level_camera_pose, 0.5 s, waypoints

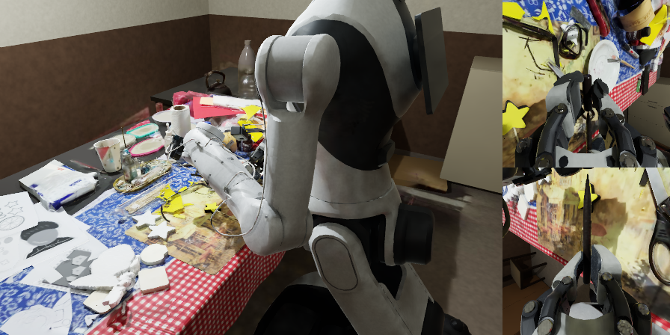R -15 560 959, -61 71 -35, 28 61 75, 9. L -124 543 1007, -2 63 78, 44 -70 57, 10. Camera 659, 0 48 88, 100 0 0
R496640490439571465528561575009 L469636502498563578544430557010

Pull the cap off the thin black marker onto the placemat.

R497640489439571465528561574000 L467635503498562578543430557000
